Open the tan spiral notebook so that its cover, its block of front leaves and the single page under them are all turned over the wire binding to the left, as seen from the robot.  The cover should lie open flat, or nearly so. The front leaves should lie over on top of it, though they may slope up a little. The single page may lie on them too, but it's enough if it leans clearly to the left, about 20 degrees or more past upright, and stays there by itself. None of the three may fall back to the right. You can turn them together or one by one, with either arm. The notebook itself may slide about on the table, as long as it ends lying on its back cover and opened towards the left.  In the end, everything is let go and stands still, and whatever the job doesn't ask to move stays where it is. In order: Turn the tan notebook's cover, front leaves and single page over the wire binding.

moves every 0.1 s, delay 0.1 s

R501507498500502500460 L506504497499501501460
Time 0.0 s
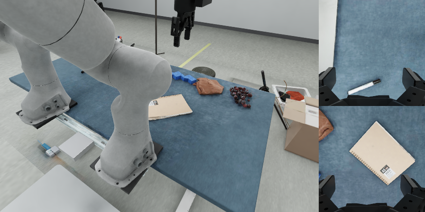C539 R524560422501600500447501415085e461477321 L419563486499600499447499415085e355477387

R501513495500504501460 L513509495498503502460
R503529489500508502460 L528518488496506504460
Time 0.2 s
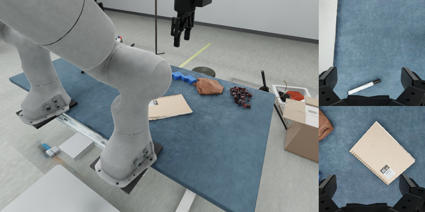C539 R524560421501600500447501415077e461477321 L419563486499600499447499416077e355476388

R505544484500511503460 L541528483494508506460
R507562478500516504460 L557540477491510508460
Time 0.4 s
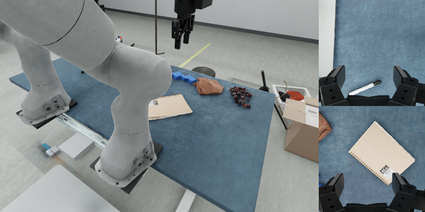C539 R524562420500600500445500417059e461477321 L421564484497600499444497417057e355476389

R508574474500519505460 L569547474489512509460
R508581472500521506460 L576552473488513510460
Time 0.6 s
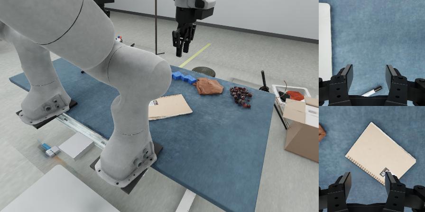C539 R525570417499600500439499420041e461476321 L428569480494600496439493421038e358474394

R508583472500522507464 L579554474487513511467
R508583472500522507473 L580554474486512511476
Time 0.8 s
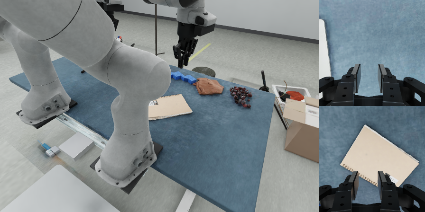C539 R527581413496600501432498427022e461475324 L438575475488599493433487427019e364471401

R508582473499523507482 L581555474486512511486
R508579473499523507491 L582555474486512511500
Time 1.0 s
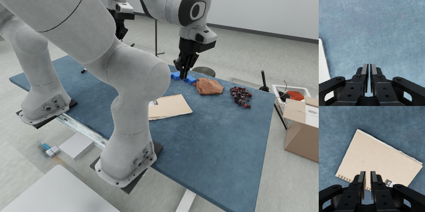C539 R528592409493600502425496434005e464473328 L448582470482598489428480433003e374469411

R508576472498523507500 L582556474486512511500
R508568473498521507500 L581556474487512512500
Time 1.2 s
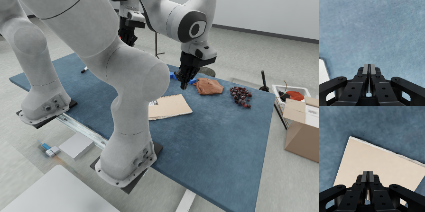C539 R529603405490599503419494442002e469471334 L459589466477596485425473440001e384469420

R509562474498520506500 L579556475487513513500
R508553477498517505499 L577555476488513514499
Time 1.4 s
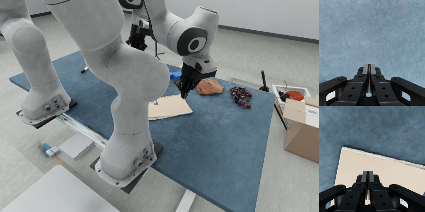C539 R529612402487599505413491451002e476469341 L470596460472594481422467447001e396472429

R508546480498513504499 L578555476488514514499
R505538485498509503499 L578556477489514514499
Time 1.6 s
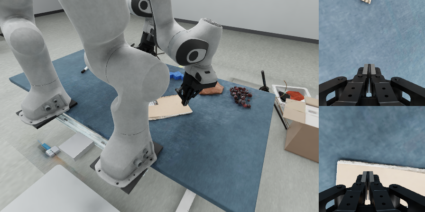C539 R531619399485599506409489460002e482468347 L480603456466591479420460455001e408478436

R504532489498506502499 L578556477489514514499
R503526494498503501499 L575554478490512514499
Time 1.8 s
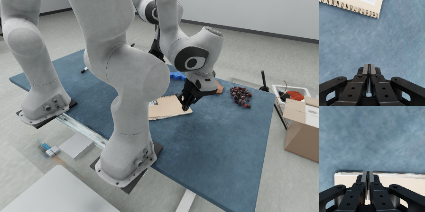C539 R531623396484598506407487465002e487469352 L491610451459588477419453464001e420487442

R504522497 L571551480491512513499
R504518499 L562545485492510511499
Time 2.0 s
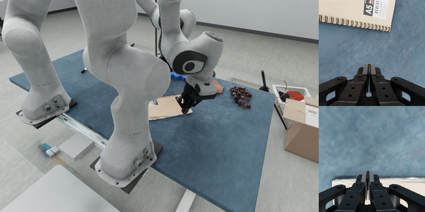C539 R531626395483598507407486467002e490469355 L501617446452585476420447472001e431498445

R504516499 L553539489493509510499
R504514499 L542531494494507508499
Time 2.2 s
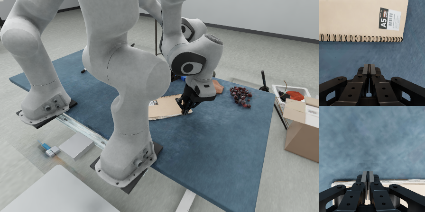C539 R531628396483598507407486467002e492469358 L509622443447581476421442478001e440510445

R503513498 L534525497495506506499
R503511498 L526519500497504504499
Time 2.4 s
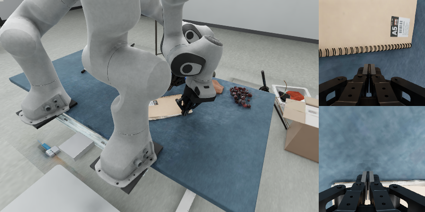C539 R531629396483598506407486467002e493470360 L514626440443579475423439482001e445520444

R503510498 L519514502498504503499
R503509498 L513510503499503503499
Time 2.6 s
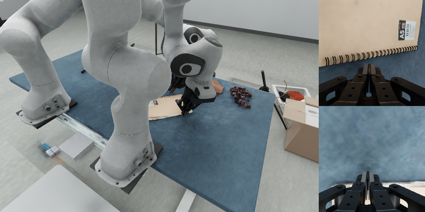C539 R531630396483598506407486467002e494470361 L517629440442577475424437484001e448527443

R503508498 L509507503499503502499
R503508498 L506506503499503502499
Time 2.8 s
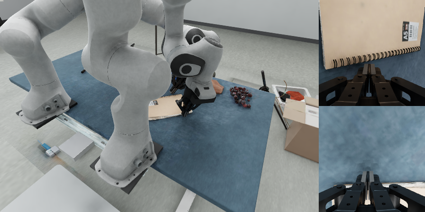C539 R531630396483598506407486467002e494470362 L519629439441577474424437485001e450531443

R502507498 L503505503
R502507498 L501505503
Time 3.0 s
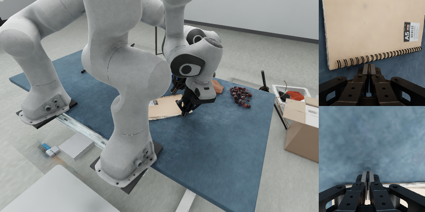C539 R531630396483598506407486467002e494470362 L520630439441577474424437486001e450533442

R502506498 L500505503
R502506499 L500505503
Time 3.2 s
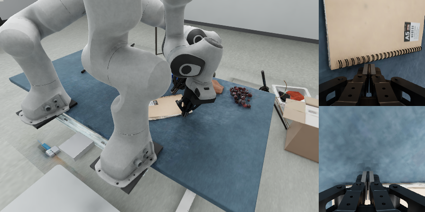C539 R531630395483598506407486467002e494470362 L520630440441576474424437486001e450534442

R502506499 L500505503
R502506499 L500505502
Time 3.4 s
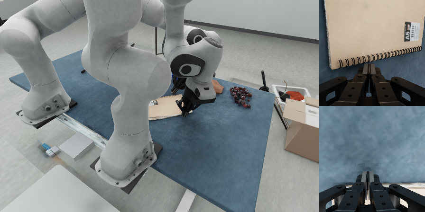C539 R531630396483598506407486467002e494470362 L520630440441576474424436486001e450534442

R502506498 L499505502
R502506498 L499505502
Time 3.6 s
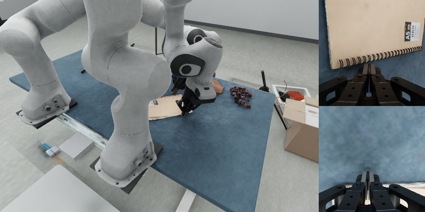C539 R531630396483598506407486467002e494470363 L521630440441576474424436486001e450535442

R502506498 L499504502
R502505499 L499504502
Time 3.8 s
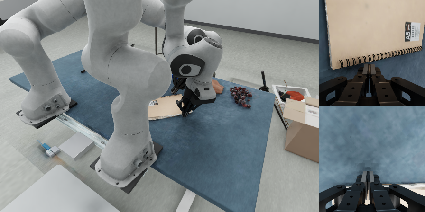C539 R531631395483598506407486467002e495470363 L521630440441576474424436486001e450535442

R501504499 L499504502
R501504499 L499504502
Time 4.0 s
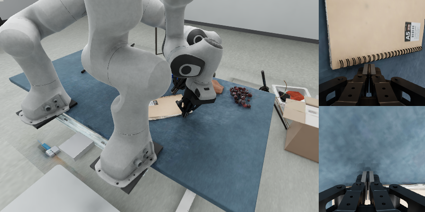C539 R531631395483598506407486467002e495471363 L521630440441576474424436486001e451535442

R501504499 L499505502
R501504499 L500504501
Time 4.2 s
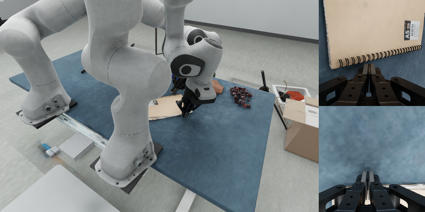C539 R531631395483598506407486467002e495471363 L520630440440576475424436487001e451536442

R501504499 L500503501
R501504499
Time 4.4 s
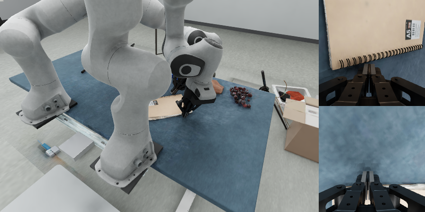C539 R531631395483598506407486467002e495471363 L520631440439576475425436487001e451537442

R501504499
R501504499
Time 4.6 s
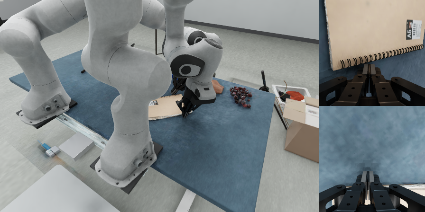C539 R531631395483598506407486467002e495471364 L520631440439576475425435487001e451537441

R501503499
hold
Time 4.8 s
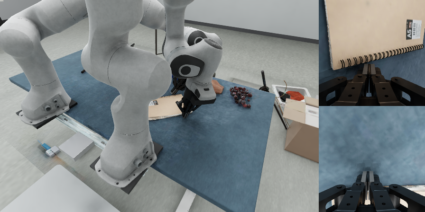C539 R531632395483598505407486467002e495471365 L520631440439576475425436487001e451537441

hold
hold
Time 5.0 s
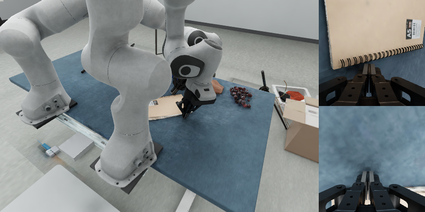C539 R531632395483598505407486467002e496471365 L520631440439576475425436487001e451537441

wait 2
R500500501 L501500497
R500501501 L501501495
R499501502 L502501493
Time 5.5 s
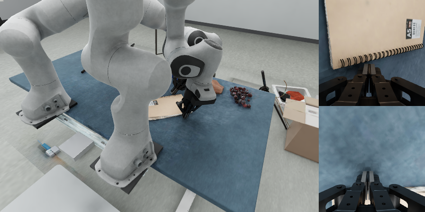C539 R532632395483598505407486467002e496471365 L520631440439576475425435487001e451537441

R499501503 L502502493
R498501504 L502502495
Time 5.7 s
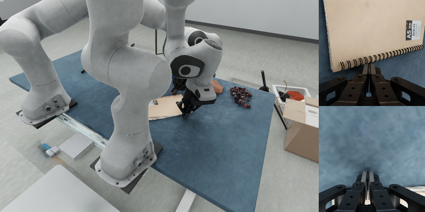C539 R532632395483598505407486467002e496471365 L520631439439576476425435488001e451537441

R498501506 L502503496
R497501509 L502504498
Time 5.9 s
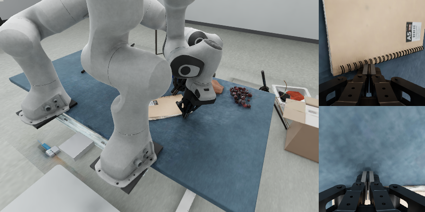C539 R531632396483598505407486467002e496471366 L521631438439576476425435488001e451537441

R496500511 L501504499
R496500512 L501504499
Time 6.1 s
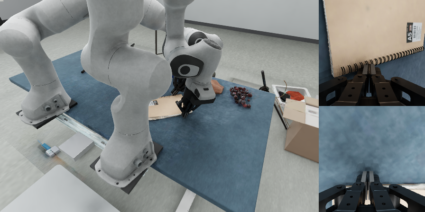C539 R531632397483598505407486466002e496471366 L521632438439576476425435488001e452538440

R496500512 L501505499
R496500511 L501505499
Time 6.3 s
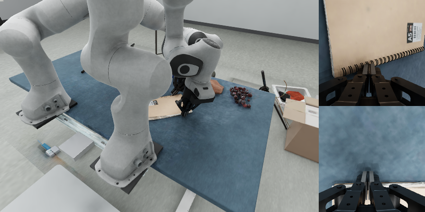C539 R531632398484598505407486465002e496471367 L521632438439575476425435488001e452538440

R496500512 L502505497
R495500513 L502506496
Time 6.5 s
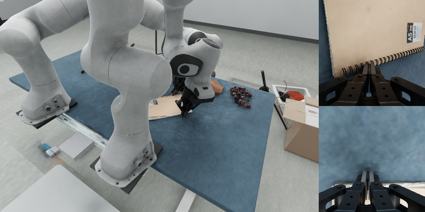C539 R531632398484599505407486465002e496471367 L520632439439575476425435488001e452538440

R495500512 L502505495
R496500512 L502505494
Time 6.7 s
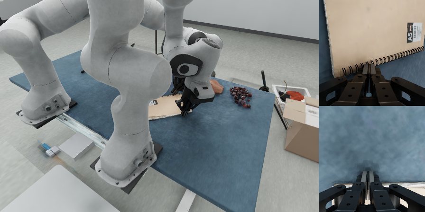C539 R531632398484599505407487465002e496471367 L520632439439575476425435488001e452538440

R496500511 L503505494
R496500511 L503505494
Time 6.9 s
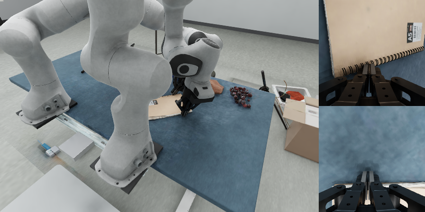C539 R531632399484599505407487466002e496471367 L520632439439575476425435488001e452538440

R496501510 L503505494
R496502509 L503505494
R497504508 L503505494
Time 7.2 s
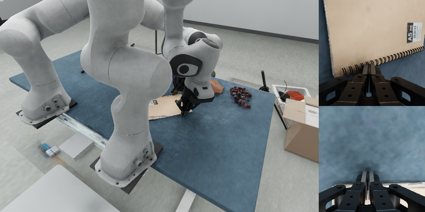C539 R531632399484599505407487466002e496472368 L520632439439575476425435488001e452538440

R497505507 L503505494
R497504507 L503505494
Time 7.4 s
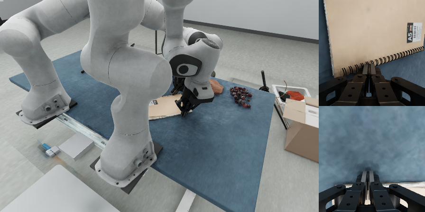C539 R531633399484599506406487467002e496472368 L520632439439575476425435488001e452538440

R497504507 L503505494
R497504507 L503505494
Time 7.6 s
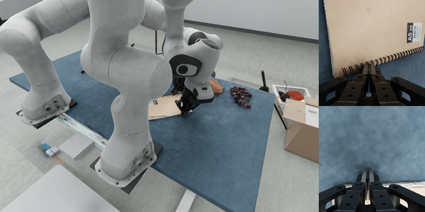C539 R531633399484599506406487468002e496472368 L520632439439575476425435488001e452538440

R497504507 L502505494
R497504507 L502505494
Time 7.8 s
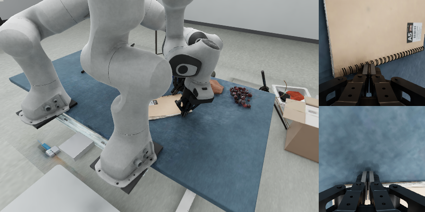C539 R531633399484599506406487468002e496472368 L520632439439575476425435488001e452538440

R497504507 L502505494
R497504507 L502505494
R497504507 L502505494
R497504507 L502505494
R497504507 L502505494
R497504507 L502505494
R497504507 L502505494
R497504507 L502505494
R496502510 L502505494
R496500512 L502505494
R495499513 L502505494
R495499514 L502505494
R495498514 L502505494
R494497513 L502504494
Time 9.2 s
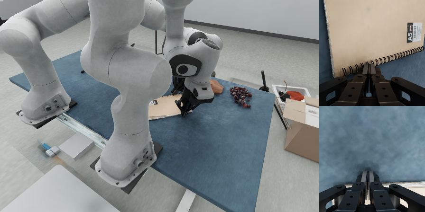C539 R531633399484599506406487468002e496472368 L520632439439575476425435488001e452538440

R495494513 L502505494
R495491513 L502505494
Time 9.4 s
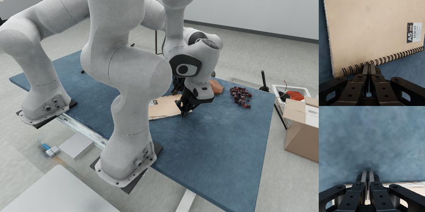C539 R531633399484599506406487468002e496472368 L520632439439575476425435488001e452538440

R495484513 L502505494
R495476512 L502505494
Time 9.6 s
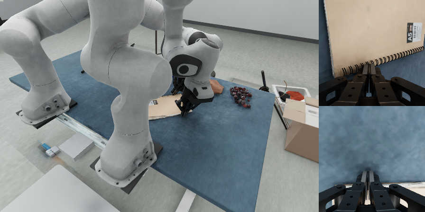C539 R531633399484599504407487467002e496472368 L520632439439575476425435488001e452538440

R494466513 L502505494
R493456515503501501499 L502505494
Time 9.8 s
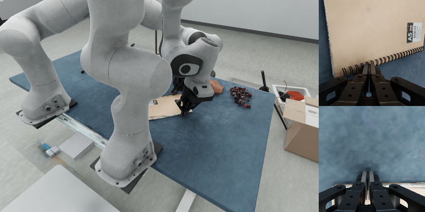C539 R531632399484599502407486466002e496471367 L520632439439575476425435488001e452538440

R491448518504501501499 L502505494
R490443521504501500499 L503505494
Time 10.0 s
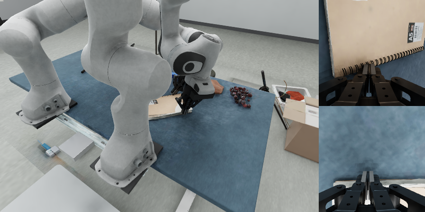C539 R531629399483599502407485466002e493470362 L520632439439575477425435488001e452538440

R487441525503501500499 L503505492
R485441527 L503505491
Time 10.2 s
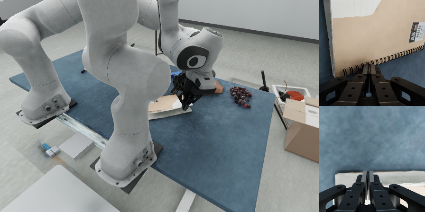C539 R531623401482598503407484466002e489469355 L520632440438575477425435487001e452538441

R483444531 L503505489
R482448535 L504505487
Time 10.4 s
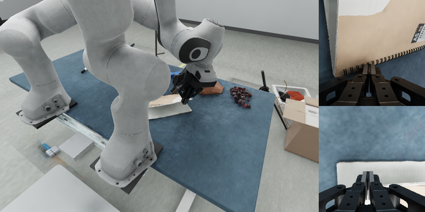C539 R530616404482598505407484466002e483468349 L520632441438575477425435487001e452538441

R482455537 L504505487
R482462537 L504505486498498498499
